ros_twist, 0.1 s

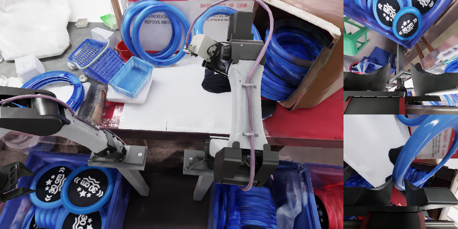R 255 -187 283, 68 21 -71, 73 -33 60, 34. L -155 450 90, 1 4 -100, 86 50 3, 60. Camera -260 -72 762, 53 8 -84, 10 -100 -3

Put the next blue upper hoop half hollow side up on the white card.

right_twist: {linear: {x: -0.033, y: 0.155, z: 0.067}, angular: {x: 0.98, y: 0.21, z: -0.12}}
right_gripper: {position: 0.000}
left_twist: {linear: {x: 0.204, y: 0.118, z: 0.188}, angular: {x: 0.30, y: 0.13, z: -0.70}}
left_gripper: {position: 0.060}
